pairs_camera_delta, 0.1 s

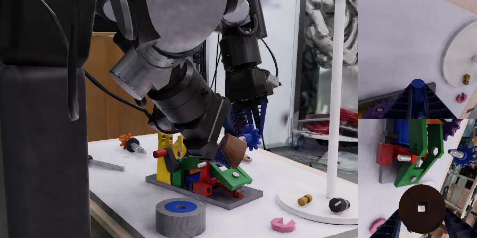R 97 59 989, 43 56 71, 31 -83 46, 58. L 178 34 1191, 22 97 -4, 67 -18 -72, 18. Camera 385, 0 -98 -21

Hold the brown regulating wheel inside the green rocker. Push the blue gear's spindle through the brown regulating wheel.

R: position x=-1 y=-4 z=+5 rotation rx=-1.0 ry=-3.0 rz=-2.7 grip=-41 | L: position x=-1 y=+15 z=+0 rotation rx=-0.5 ry=-0.5 rz=+0.1 grip=-18
